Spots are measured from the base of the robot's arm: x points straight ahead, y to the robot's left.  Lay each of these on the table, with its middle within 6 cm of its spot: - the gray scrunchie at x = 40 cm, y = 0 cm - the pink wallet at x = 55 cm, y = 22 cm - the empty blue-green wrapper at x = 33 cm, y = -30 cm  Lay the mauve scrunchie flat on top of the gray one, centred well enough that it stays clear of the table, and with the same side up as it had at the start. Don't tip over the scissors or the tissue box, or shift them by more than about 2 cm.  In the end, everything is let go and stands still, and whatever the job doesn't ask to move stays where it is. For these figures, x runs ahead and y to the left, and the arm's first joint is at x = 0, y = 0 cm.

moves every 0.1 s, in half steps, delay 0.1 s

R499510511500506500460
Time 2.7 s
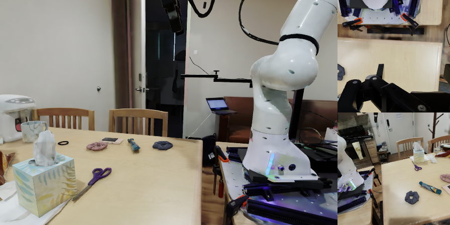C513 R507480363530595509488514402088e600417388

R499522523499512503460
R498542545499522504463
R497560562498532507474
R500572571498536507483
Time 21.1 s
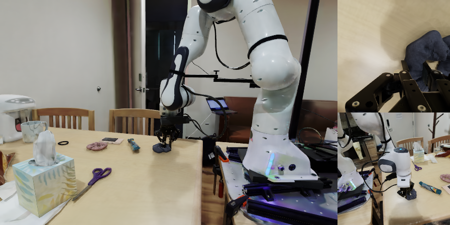C513 R500596467500600501405500470024e547435430

R498416488499492498490
R495410466497484499490
R492412444497478499490
R492434418497474499490
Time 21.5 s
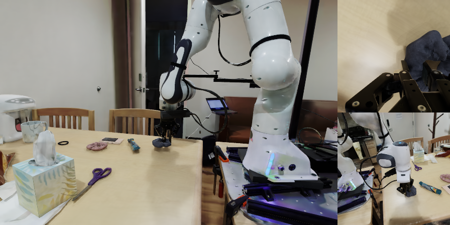C513 R500588466500600501406500465024e552430425

R491454404499472498490
R493470401499474498490
R493480401499472498490
R492484406500472500490
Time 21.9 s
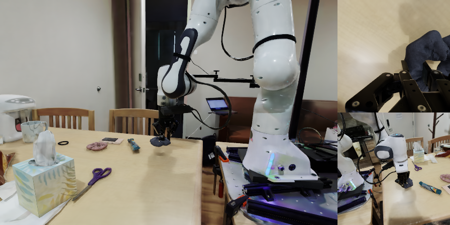C513 R498582452500600500412500453024e556425417

R489486411502472499490
R486488414503472501490
R482490413503470503490
R481490416503472503490
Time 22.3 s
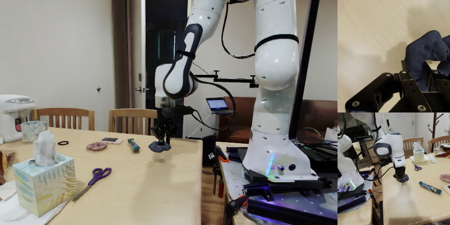C513 R498582437502600499419501441024e557423412

R480496420504474505490
R479502425504474505490
R479516435504478505490
R479526444504480505490
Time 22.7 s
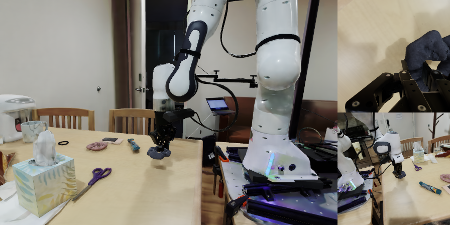C513 R497582424502600499429501429024e557423408

R477540457501484504490
R478548471501486504490
R479542486499492504490
R477542495
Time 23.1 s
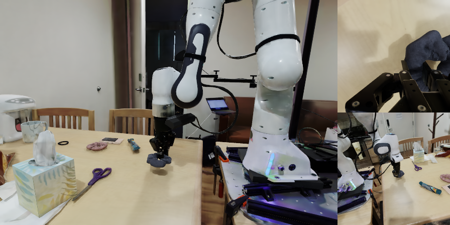C513 R497586417502600500437501422024e553424408

R475536500501498504490
R472534503
R471528501
R469526502
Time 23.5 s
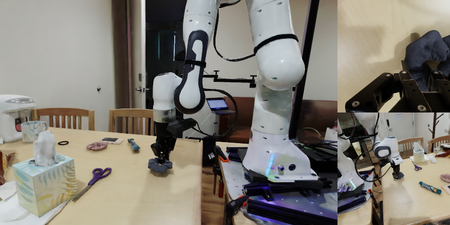C513 R498591417502600500439501421024e548427409

R471526501
R471528501
R472528503
R472522503
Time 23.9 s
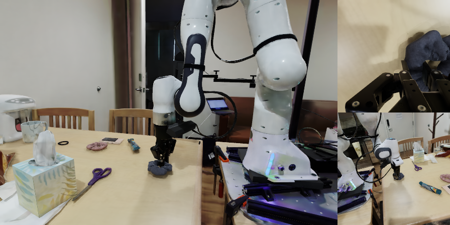C513 R498593416502600500439501421024e546428409

R472518503
R472512503
R473510502
R473508502
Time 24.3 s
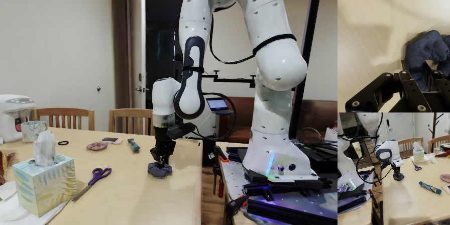C513 R497595417502600500439501421024e543430410

R475508502
R479508501
R485506501
R492504501
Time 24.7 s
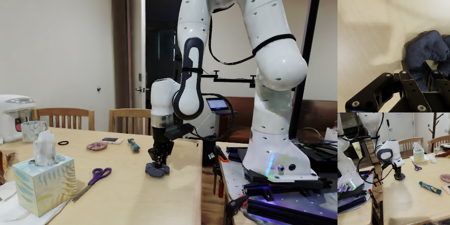C513 R495596417500600501438501421024e542431410

hold
hold
hold
hold
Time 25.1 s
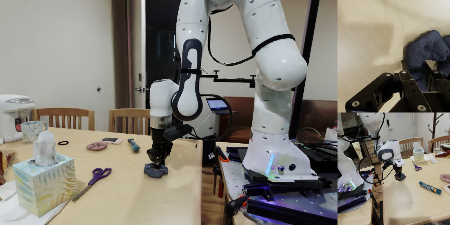C513 R494596417500600501438501421024e541431411

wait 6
R502496499500500500523
R502494499500500500523
R502494499500500500523
R502494499500500500515
